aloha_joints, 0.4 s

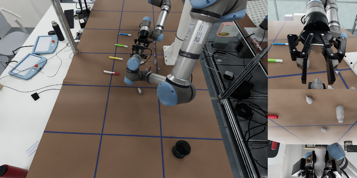R joints 18 -44 67 5 96 189, 362 160 195, 18 95 -26, -98 18 -1, 40. L joints -37 -111 -77 -195 -133 -11, 363 165 159, -17 -86 -48, -98 19 0, 20. Camera 383 1114 1006, 2 -57 -82, -100 -3 0
[-0.652, -1.937, -1.350, -3.402, -2.328, -0.187, 0.23, 0.320, -0.772, 1.175, 0.091, 1.671, 3.296, 0.46]

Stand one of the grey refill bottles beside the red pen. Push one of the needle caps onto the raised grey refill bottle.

[-0.652, -1.937, -1.350, -3.402, -2.328, -0.187, 0.00, 0.331, -0.805, 1.268, 0.034, 1.683, 3.300, 0.45]
